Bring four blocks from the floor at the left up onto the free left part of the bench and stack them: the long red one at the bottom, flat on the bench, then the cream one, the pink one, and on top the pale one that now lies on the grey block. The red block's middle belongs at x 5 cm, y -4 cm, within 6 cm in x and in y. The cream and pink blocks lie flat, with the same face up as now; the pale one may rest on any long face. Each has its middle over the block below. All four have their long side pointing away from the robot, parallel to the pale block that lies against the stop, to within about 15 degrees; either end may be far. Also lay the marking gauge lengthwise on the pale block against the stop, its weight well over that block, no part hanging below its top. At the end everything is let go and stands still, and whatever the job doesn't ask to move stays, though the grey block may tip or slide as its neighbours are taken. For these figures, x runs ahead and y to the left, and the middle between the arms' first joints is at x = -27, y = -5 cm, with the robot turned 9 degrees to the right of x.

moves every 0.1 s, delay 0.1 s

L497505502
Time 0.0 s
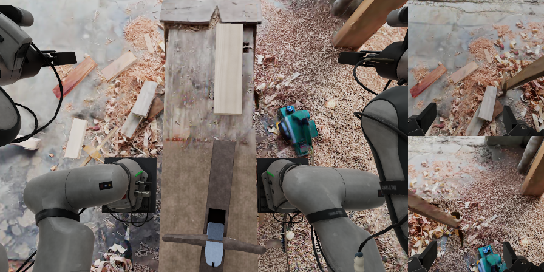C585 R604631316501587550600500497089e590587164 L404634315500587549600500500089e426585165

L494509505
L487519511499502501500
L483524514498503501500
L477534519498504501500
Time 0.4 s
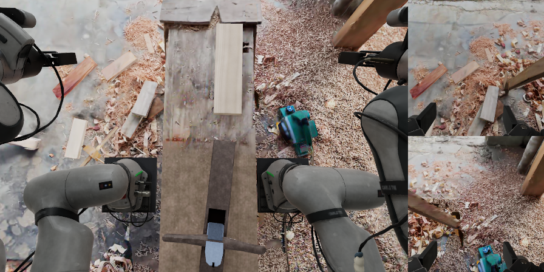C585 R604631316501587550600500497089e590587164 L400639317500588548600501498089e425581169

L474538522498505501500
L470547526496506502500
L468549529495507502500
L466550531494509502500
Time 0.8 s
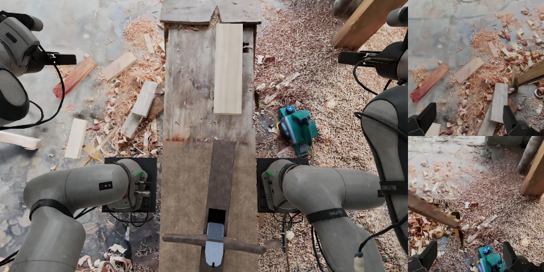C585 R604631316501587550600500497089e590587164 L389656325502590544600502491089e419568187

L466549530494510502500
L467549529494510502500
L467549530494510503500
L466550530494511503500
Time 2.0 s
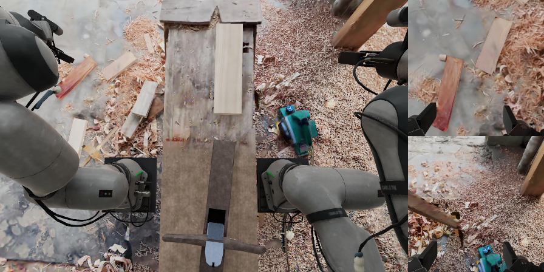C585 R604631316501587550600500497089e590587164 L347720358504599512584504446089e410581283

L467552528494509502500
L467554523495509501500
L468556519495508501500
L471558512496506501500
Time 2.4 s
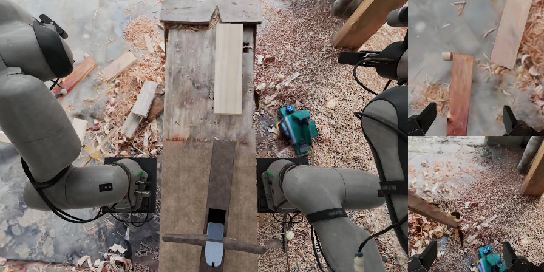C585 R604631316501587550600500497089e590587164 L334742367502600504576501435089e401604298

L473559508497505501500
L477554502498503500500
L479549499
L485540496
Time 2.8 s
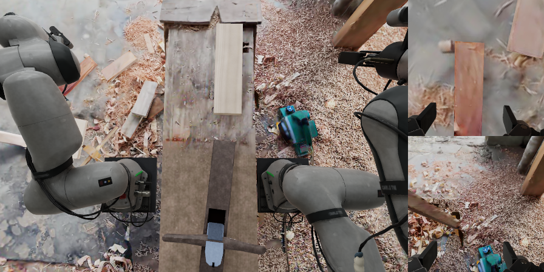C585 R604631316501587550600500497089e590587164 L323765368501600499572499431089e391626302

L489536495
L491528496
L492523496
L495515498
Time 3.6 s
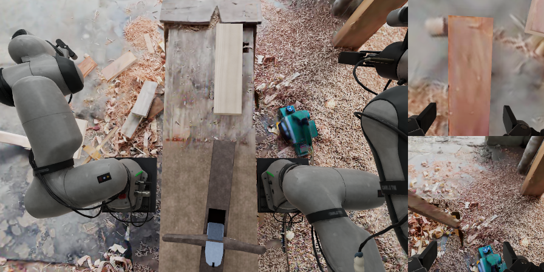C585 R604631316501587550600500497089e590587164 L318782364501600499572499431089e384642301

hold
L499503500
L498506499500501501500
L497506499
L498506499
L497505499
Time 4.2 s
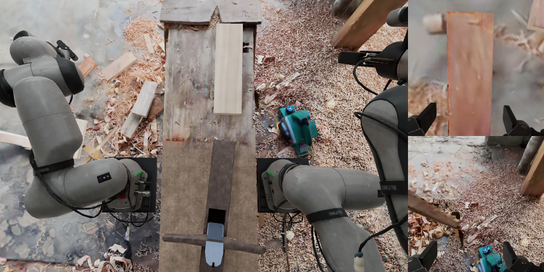C585 R604631316501587550600500497089e590587164 L317784364500600499572499430089e384644300

L497505499
L497506499
L498506499
L498506499
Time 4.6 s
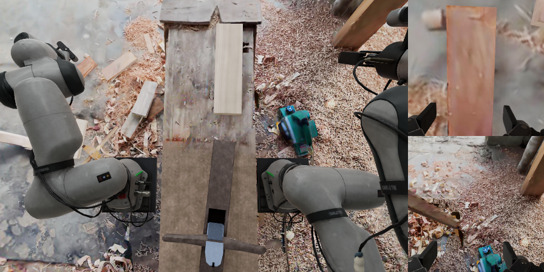C585 R604631316501587550600500497089e590587164 L316786363500600499572499430089e383646300

L498506498
L498506499
L498505499500501500500
L497506499
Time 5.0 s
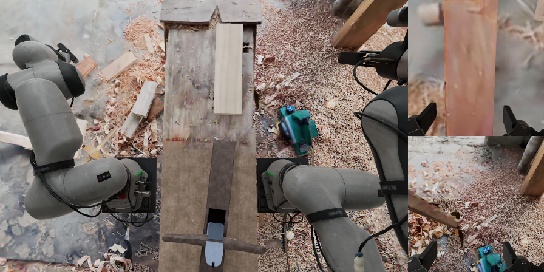C585 R604631316501587550600500497089e590587164 L315789362500600499572499430089e382648299

L497506498
L498505498
L498505499
L498506499
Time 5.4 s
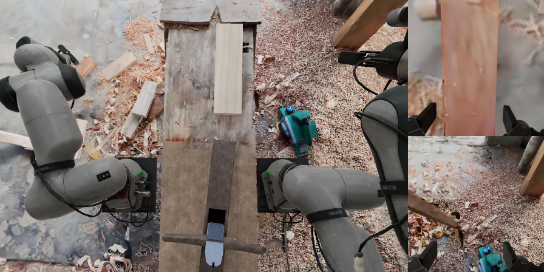C585 R604631316501587550600500497089e590587164 L314791361500600499571499430089e381650298

L498506499
L498506498e493504496
L498504499e493502496
L498502499500500500460
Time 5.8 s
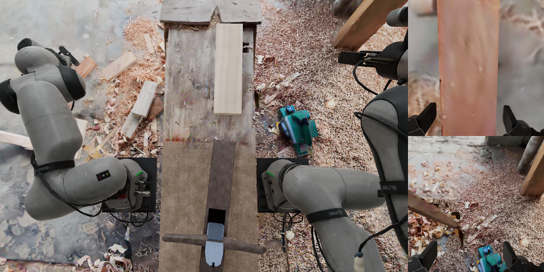C585 R604631316501587550600500497089e590587164 L313793361500600499571499430089e380652297

L500500500500500500460
L502500502500500500460
L501500500500500500460
L499500499500500500460
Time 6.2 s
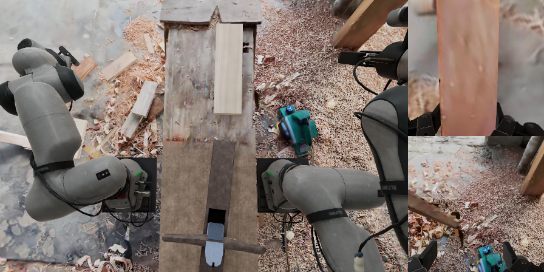C585 R604631316501587550600500497089e590587164 L313793361500600499571499430067e379652297

L500500499500500500460
L500500500500500500460
L500500500500500500460
L500494500
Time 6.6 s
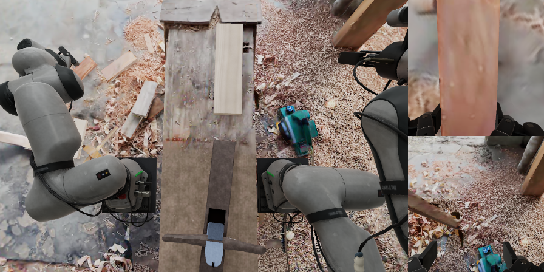C585 R604631316501587550600500497089e590587164 L313793361500600499571499430066e379652297

L500489500
L501477500
L501470501
L503460499
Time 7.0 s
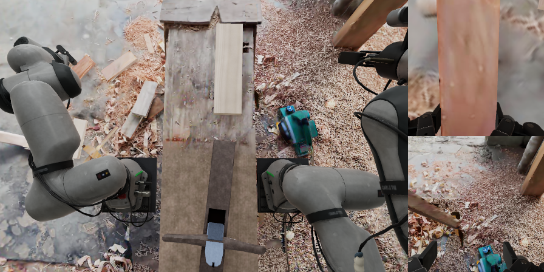C585 R604631316501587550600500497089e590587164 L313788361500600499571499430066e380646298

L504455499
L511445497
L516440496500499500490
L527437492500497500490e519432493
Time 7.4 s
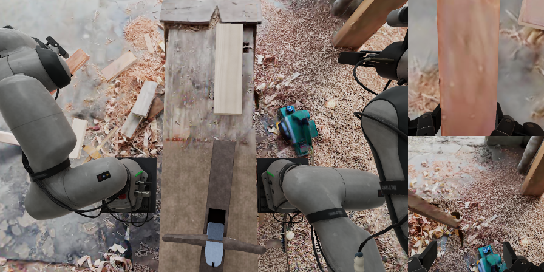C585 R604631316501587550600500497089e590587164 L315768361500600500571500430066e383627299

L533438490500496500490e523433488
L540442489499496500490
L544445489499495500490
L545446488499494500490
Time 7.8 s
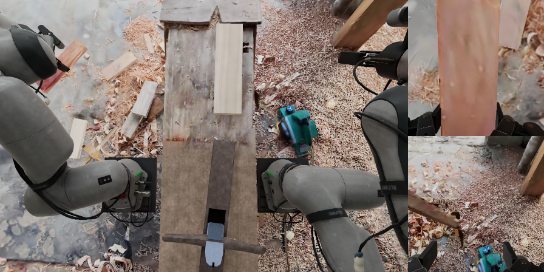C585 R604631316501587550600500497089e590587164 L328744358501600500575499434066e393602294

L545445487499494500490
L543444487499494500490
L544445488499494500490
L544446488499493501490
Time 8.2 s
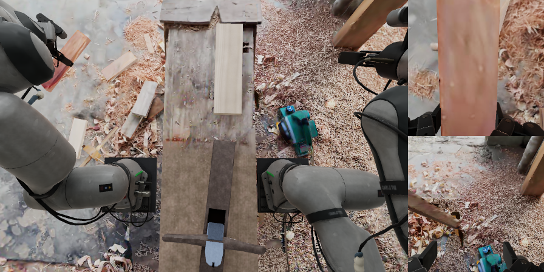C585 R604631316501587550600500497089e590587164 L347722354502600499581498441066e406582283

L543446487499493501490
L543445488499493500490e510465449
L543445488499492500490
L541445488499492500490
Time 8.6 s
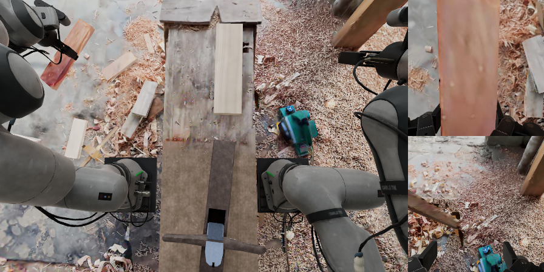C585 R604631316501587550600500497089e590587164 L365700350502600499587498450066e413567265

L543446488499492501490
L544446488499492501490
L542445488499492501490
L542445489499492500490
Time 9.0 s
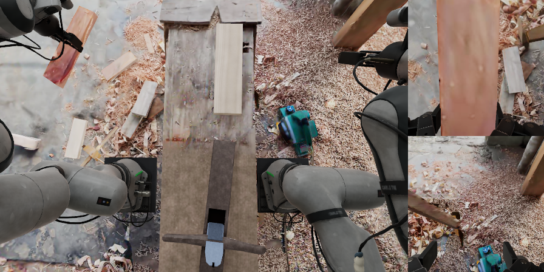C585 R604631316501587550600500497089e590587164 L383677346502600498592497461067e412559244

L542446489499492500490
L544448489499492501490
L545449487500492501490
L546451485500493501490
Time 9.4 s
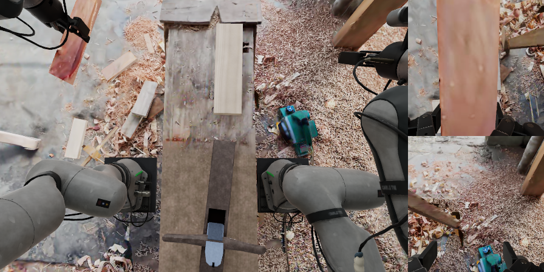C585 R604631316501587550600500497089e590587164 L402656342504600498596496472067e410557229

L547453483499493501490
L550457481499493501490
L554460480500493500490
L556467476500493500490
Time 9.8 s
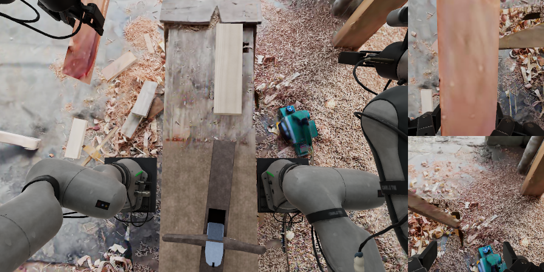C585 R604631316501587550600500497089e590587164 L423638335503600498598496482067e410558219

L556470474499494500490
L558479472499495500490
L559485470500495500490
L558495466500495501490
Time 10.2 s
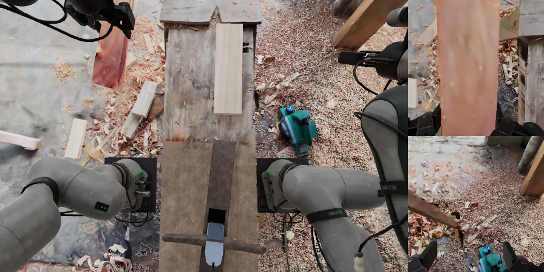C585 R604631316501587550600500497089e590587164 L447627325504600497599495490067e410558213

L558500465501496501490
L554503468
L550502471501498499490
L542507474
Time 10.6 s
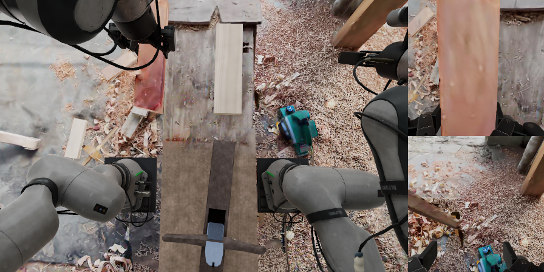C585 R604631316501587550600500497089e590587164 L471628311504600497600496494067e411559210

L538513477
L528524484
L520529490
L509531497
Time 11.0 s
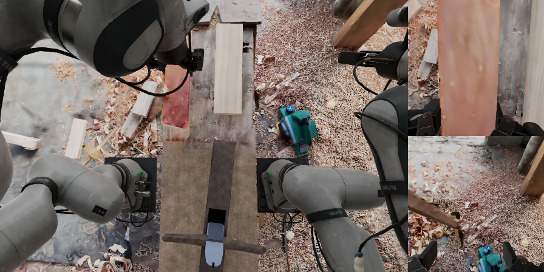C585 R604631316501587550600500497089e590587164 L486635302504600497600496494067e412559209

L505527499
L502520500e506500499
L502517500e506500499
L501511501
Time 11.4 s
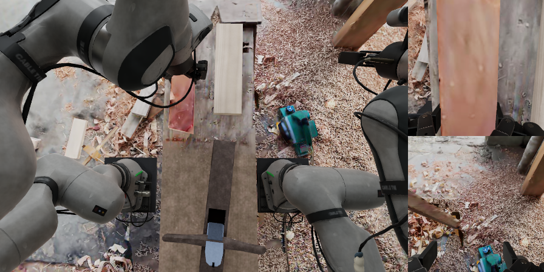C585 R604631316501587550600500497089e590587164 L487646301504600497600495495067e413559210

L500507501
hold
hold
hold
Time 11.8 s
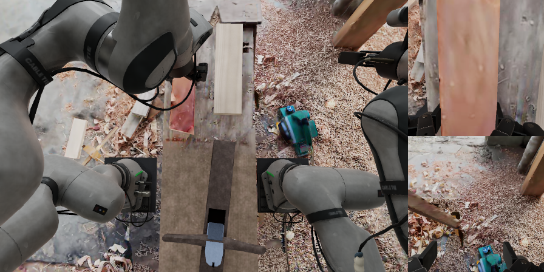C585 R604631316501587550600500497089e590587164 L487648301504600497600495495067e414559210

hold
L500500501500500500524
L500500501500500500524
L500500501500500500524
L500500500500500501516
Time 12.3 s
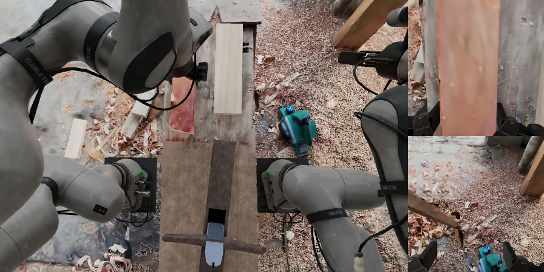C585 R604631316501587550600500497089e590587164 L487648302505600498600495495077e414559210

L500493499500500501507
L500487500
L499473501
L498465500
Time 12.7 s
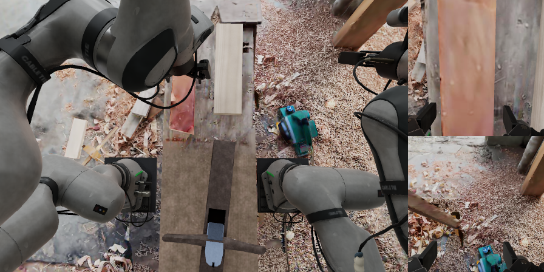C585 R604631316501587550600500497089e590587164 L488645302504600498600496495089e414559209

L490462504
L484466509
L471480520
L464489526
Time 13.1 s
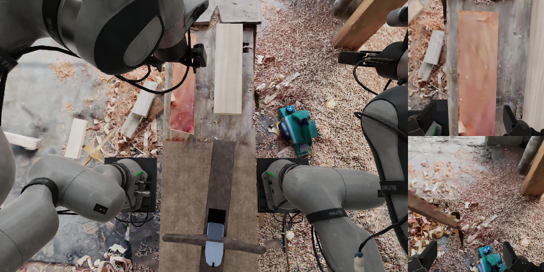C585 R604631316501587550600500497089e590587164 L483631305504600498600496495089e413559209

L454497534
L449498539
L445499541
L445500541500502500500
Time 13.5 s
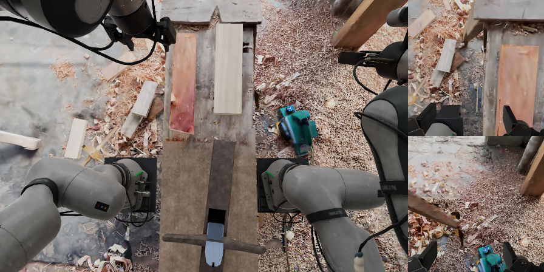C585 R604631316501587550600500497089e590587164 L464629319504600498600496495089e413558212

L444505536
L441510532
L439519521500501501500
L439525514
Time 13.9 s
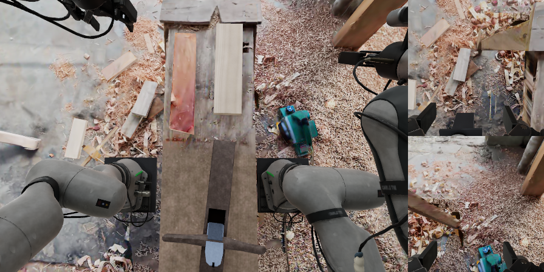C585 R604631316501587550600500497089e590587164 L439633333504600498600496494089e413558217

L442533503500502501500
L442538498
L446542490
L449543486501502500500
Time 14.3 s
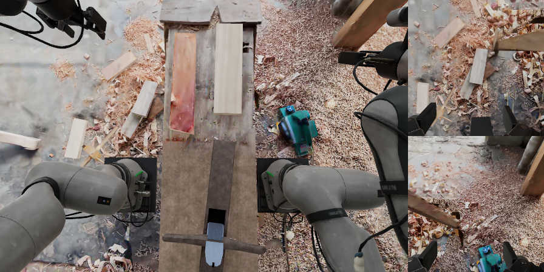C585 R604631316501587550600500497089e590587164 L414647334503600497600497492089e411558218

L453544480
L454545478502502501500
L456546474
L458547473
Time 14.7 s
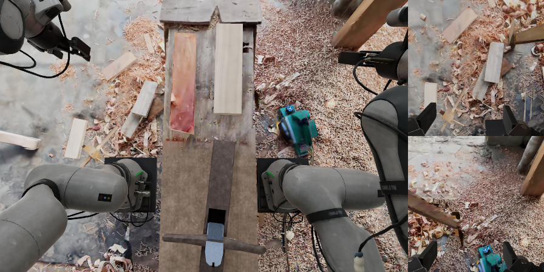C585 R604631316501587550600500497089e590587164 L394665325502600498599497489089e409558216

L459547472501502500500e501500502
L459547473
L459548472500502501500
L459548472
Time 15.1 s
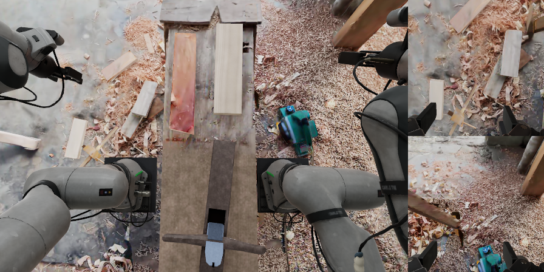C585 R604631316501587550600500497089e590587164 L377685313502600499599498487089e409558217

L458548473501502501500
L458549473
L458549472
L459549473500501500500
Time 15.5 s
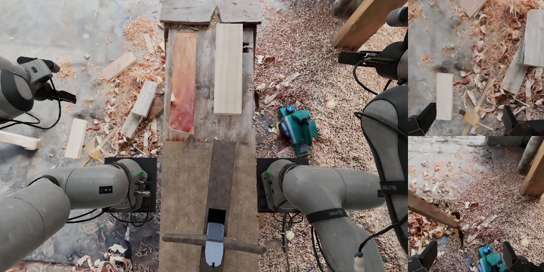C585 R604631316501587550600500497089e590587164 L360705300501600499599499486089e406558230

L459548474
L459549475501502501500
L459549475
L456552472e457537552
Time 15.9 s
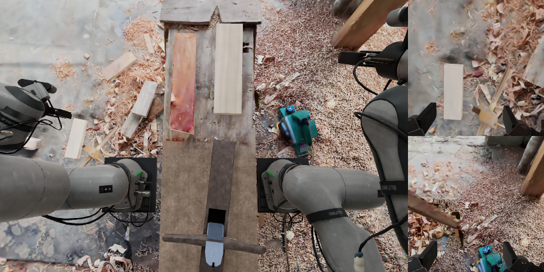C585 R604631316501587550600500497089e590587164 L345723289500600499599500484089e401565255

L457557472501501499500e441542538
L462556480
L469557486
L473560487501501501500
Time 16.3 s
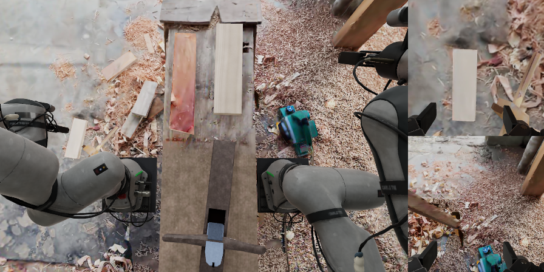C585 R604631316501587550600500497089e590587164 L329746276501600499598499483089e380581269

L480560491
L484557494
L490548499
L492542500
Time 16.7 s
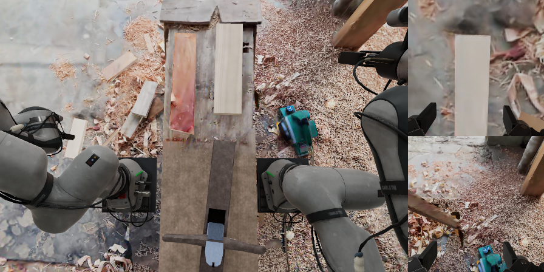C585 R604631316501587550600500497089e590587164 L322770272501600500598499482089e360601269

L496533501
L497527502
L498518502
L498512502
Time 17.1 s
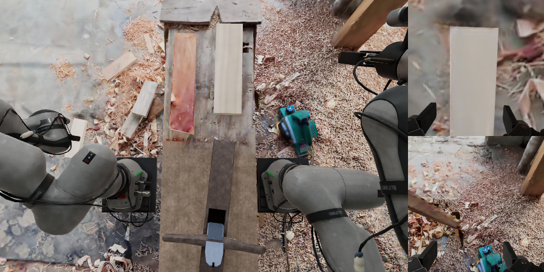C585 R604631316501587550600500497089e590587164 L321783271501600500598499482089e352614268

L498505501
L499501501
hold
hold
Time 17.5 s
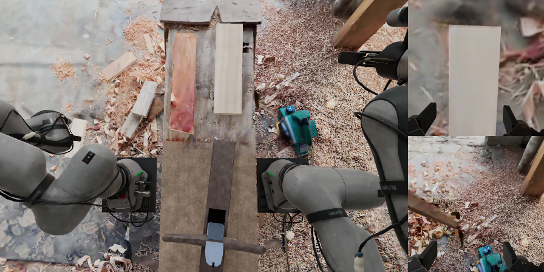C585 R604631316501587550600500497089e590587164 L320785271501600500598500482089e351617267

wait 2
L500502502
L501505504
L501505503
L500506503
L501505503
L501505504
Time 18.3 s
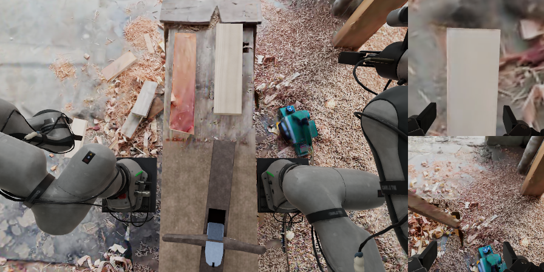C585 R604631316501587550600500497089e590587164 L321787273500600500598500482089e351618268

L501506503
L500506504
L500506503
L501506503
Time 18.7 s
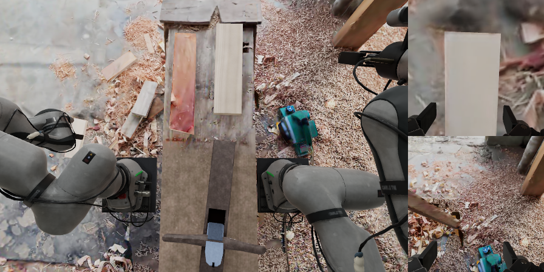C585 R604631316501587550600500497089e590587164 L321789274501600500598500482089e351620269

L500506504
L500505504
L500506504
L501506503
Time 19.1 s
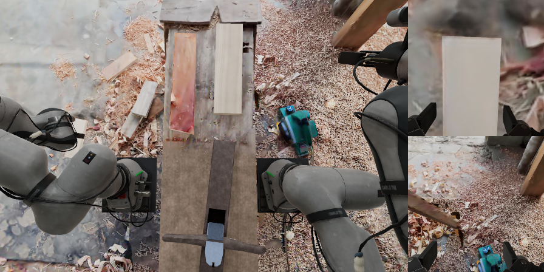C585 R604631316501587550600500497089e590587164 L322790276501600501598500482089e351622270

L500506502
L500505502
L500504503
L500503502499500500460
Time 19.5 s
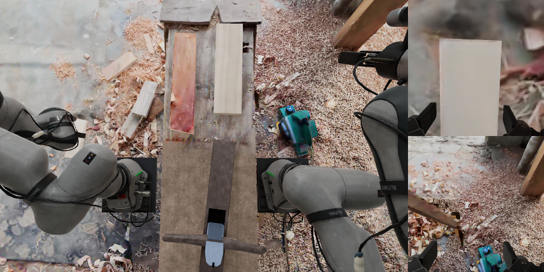C585 R604631316501587550600500497089e590587164 L322792276501600500598500482089e351624270

L500502501499500500460
L499500500499500500460
L499500500500500500460
L499500500500500500460
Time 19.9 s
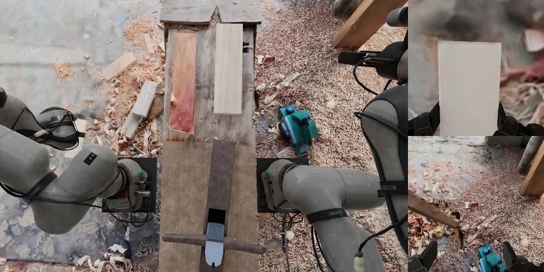C585 R604631316501587550600500497089e590587164 L322793277500600500598500481072e352624272

L500500500500500500460
L500500500500500500460
hold
L500495500
L500489500
L500477500
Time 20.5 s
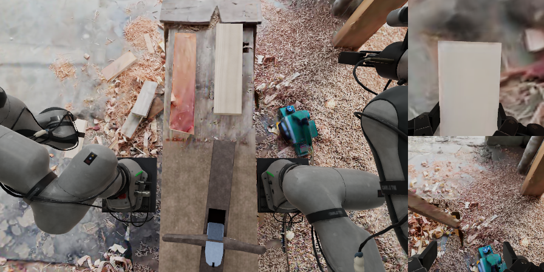C585 R604631316501587550600500497089e590587164 L322792277500600500598500481072e353623272

L501470500
L503460500
L505455500
L510445503
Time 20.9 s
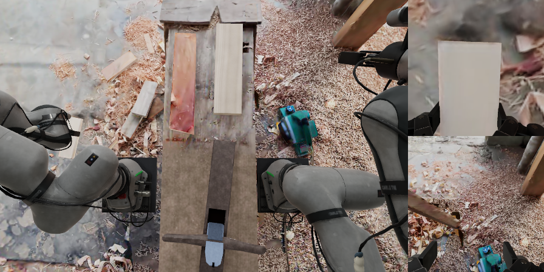C585 R604631316501587550600500497089e590587164 L321779277500600500598500481072e358611273

L515440507
L525438513
L531439516499499499490
L537443520
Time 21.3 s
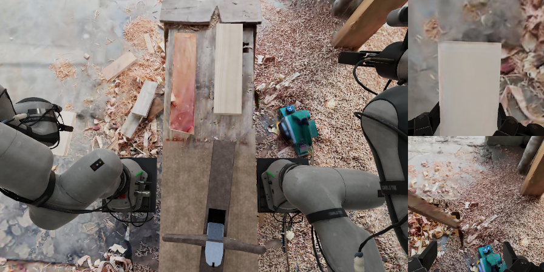C585 R604631316501587550600500497089e590587164 L328756282500600500598500481072e374590274

L539445522e558454485
L540448523499498500490e554458474
L539448521
L539447522
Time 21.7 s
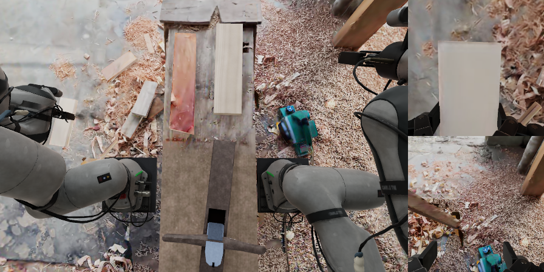C585 R604631316501587550600500497089e590587164 L343734293501600500599499483072e397572267

L540447523499498499490
L539447522
L537447521499498499490
L539445522e487491423
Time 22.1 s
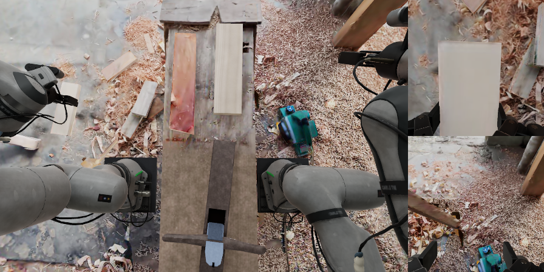C585 R604631316501587550600500497089e590587164 L359713303502600499599498485072e407560244

L541445524499498500490
L538448525
L538450525499498500490
L539448525
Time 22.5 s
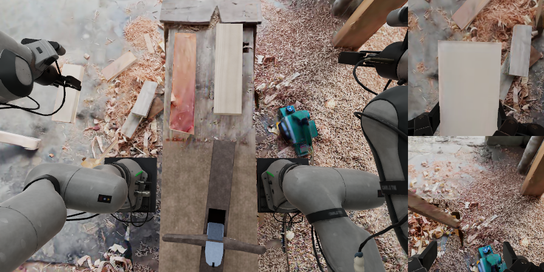C585 R604631316501587550600500497089e590587164 L375691314502600499599498487072e404558221

L539447523499498499490
L539448525499498500490
L540448526499498500490
L541449524499498499490
